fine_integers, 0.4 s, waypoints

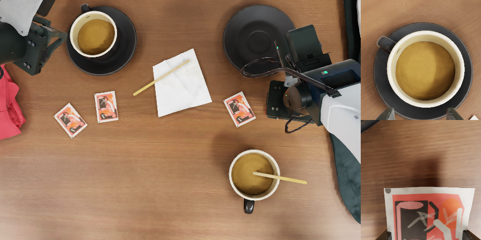R 362 -136 29, 3 1 -100, -12 -99 -1, 43. L 466 288 182, 47 -32 -82, -54 -84 2, 33. Camera 265 32 718, 10 7 -99, 1 -100 -6
36189,-13575,2942,-31241,1946,-504,4349,46643,28770,18179,27202,-7910,8336,3343

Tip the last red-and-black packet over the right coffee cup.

37106,-14055,1524,-31322,2801,-61,2813,46645,28765,18174,27211,-7903,8330,3408
